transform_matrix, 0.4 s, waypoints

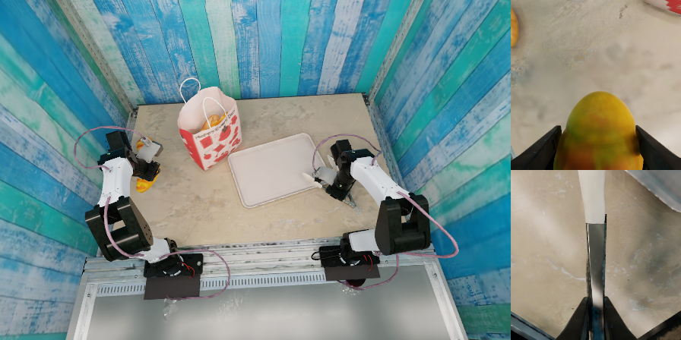R 203 -281 74, 0 1 -100, 77 -64 -1, 9. L 321 380 131, 43 -8 -90, -43 -89 -12, 45. Camera -190 11 980, 49 -1 -87, -5 -100 -2
right matrix: 0.636 0.771 0.000 0.203 0.771 -0.636 0.008 -0.281 0.006 -0.006 -1.000 0.074; gripper: 0.009
left matrix: 0.793 -0.434 0.427 0.321 -0.443 -0.892 -0.085 0.380 0.418 -0.122 -0.900 0.131; gripper: 0.045

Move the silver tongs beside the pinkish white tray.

right matrix: 0.878 0.479 0.004 0.212 0.479 -0.878 0.008 -0.330 0.008 -0.005 -1.000 0.071; gripper: 0.000
left matrix: 0.752 -0.483 0.448 0.232 -0.505 -0.860 -0.080 0.296 0.424 -0.165 -0.890 0.140; gripper: 0.000
